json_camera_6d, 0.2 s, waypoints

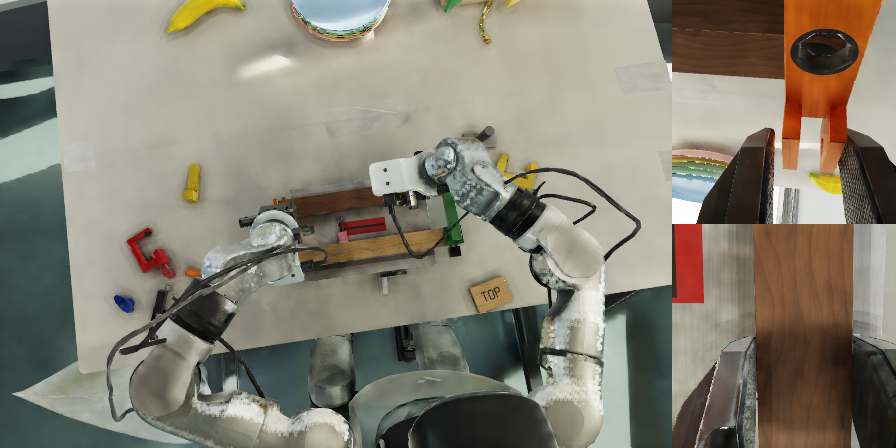R 98 -53 768, -42 20 88, -15 -98 15, 30. L -87 -22 712, -2 -39 92, -98 17 5, 21. Camera 833, 0 -16 -99
{"right": {"position": [0.098, -0.053, 0.768], "rotation": [-0.894, 0.073, -0.442, -0.153, -0.977, 0.148], "gripper": 0.030}, "left": {"position": [-0.087, -0.022, 0.712], "rotation": [0.171, 0.905, 0.390, -0.985, 0.167, 0.046], "gripper": 0.021}}

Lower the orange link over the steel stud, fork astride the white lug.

{"right": {"position": [0.098, -0.053, 0.768], "rotation": [-0.892, 0.085, -0.444, -0.167, -0.975, 0.148], "gripper": 0.000}, "left": {"position": [-0.087, -0.020, 0.715], "rotation": [0.163, 0.891, 0.424, -0.986, 0.162, 0.039], "gripper": 0.000}}
